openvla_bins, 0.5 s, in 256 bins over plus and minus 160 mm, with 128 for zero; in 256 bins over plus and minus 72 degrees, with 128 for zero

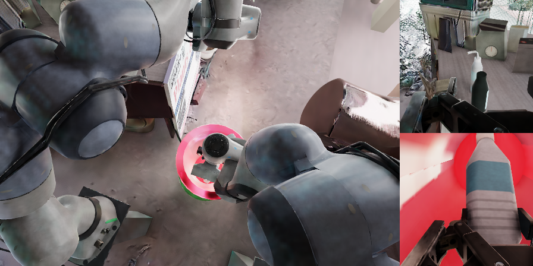R 61 105 948, 4 21 98, -95 -31 10, 63. L -158 -374 697, -91 -26 33, 36 -88 30, 88. Camera 1041, 0 -36 -93

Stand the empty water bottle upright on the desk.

130 112 72 128 129 128 66 128 128 125 129 133 125 255
